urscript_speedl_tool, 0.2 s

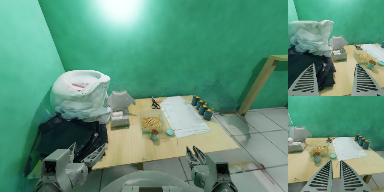R 217 492 314, -1 39 92, 100 -2 2, 23. L -228 447 301, 2 37 93, 100 0 -2, 119. Base. Camera 678, 0 54 84, 100 0 0

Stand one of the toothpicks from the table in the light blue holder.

speedl(in_tool([-0.104, -0.197, 0.091, 0.45, -0.32, -0.37]), a=5) # right
rq_move(205) # right
speedl(in_tool([0.000, 0.000, 0.000, 0.00, 0.00, 0.00]), a=5) # left
rq_move(2) # left
set_base([0.000, 0.000, 0.00])
